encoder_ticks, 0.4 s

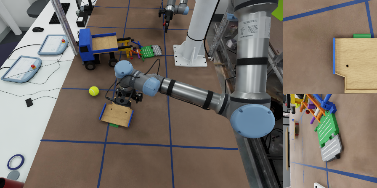R joints 6 -98 100 11 86 96, 203 -219 104, 16 83 -53, -9 -53 -85, 87. L joints -73 -87 -108 -97 -141 -105, 459 606 202, -3 -15 -99, 97 -23 0, 75. Camera 379 1118 998, 2 -57 -82, -100 -3 0
2114,934,3187,2172,3021,3141,87,1221,1062,824,943,439,858,75

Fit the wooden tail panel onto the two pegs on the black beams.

2114,934,3187,2172,3021,3141,87,1290,1059,974,732,474,775,28
